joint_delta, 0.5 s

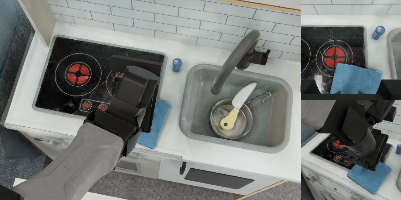R joints -15 90 43 -9 -9 -12, 326 -70 98, 58 0 -81, 0 -100 0, 34. Camera 92 -148 905, 32 6 -95, 18 -98 0

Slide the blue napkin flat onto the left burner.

R502541494540501503499
